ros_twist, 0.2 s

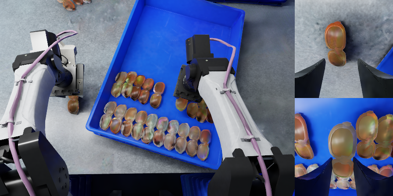R 388 -134 78, 25 -6 -97, -30 -95 -2, 34. L 403 242 59, 25 0 -97, 3 -100 0, 56. Camera 163 17 706, 33 -4 -94, -1 -100 4

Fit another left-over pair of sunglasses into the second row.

right_twist: {linear: {x: 0.000, y: 0.003, z: -0.030}, angular: {x: 0.00, y: 0.00, z: 0.00}}
right_gripper: {position: 0.023}
left_twist: {linear: {x: 0.001, y: -0.001, z: -0.028}, angular: {x: 0.00, y: 0.00, z: 0.00}}
left_gripper: {position: 0.056}
